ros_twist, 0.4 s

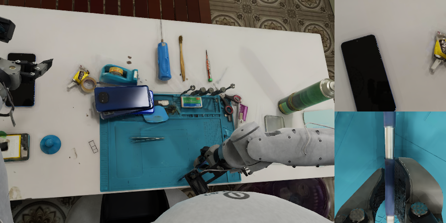R 202 -142 21, -11 18 -98, 86 50 0, 7. L 460 343 209, 79 -23 -57, -26 -96 2, 120. Camera 153 196 852, 25 -27 -93, -7 -96 26

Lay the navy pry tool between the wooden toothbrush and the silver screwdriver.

right_twist: {linear: {x: 0.001, y: -0.003, z: 0.080}, angular: {x: 0.00, y: 0.00, z: 0.00}}
right_gripper: {position: 0.000}
left_twist: {linear: {x: 0.000, y: 0.000, z: 0.000}, angular: {x: 0.00, y: 0.00, z: 0.00}}
left_gripper: {position: 0.120}
